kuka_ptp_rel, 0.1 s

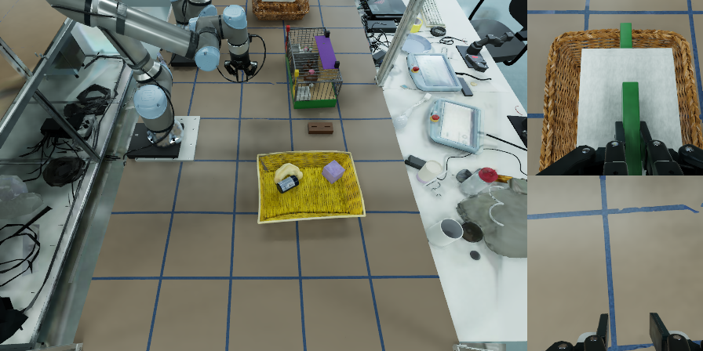R joints 96 -104 132 -121 -80 -81, 333 -155 162, 1 18 -98, 100 -5 0, 40. L joints -40 -96 -118 -38 68 47, 516 645 189, 46 -1 -89, 0 -100 1, 15. Camera 428 -1120 979, 0 50 -87, 100 0 0

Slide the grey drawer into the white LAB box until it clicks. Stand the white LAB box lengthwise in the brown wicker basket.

R: GRIP(39.7)
L: PTP_REL {A1 -0.02, A2 -0.52, A3 -0.42, A4 0.99, A5 0.00, A6 -0.02}
L: GRIP(0.0)
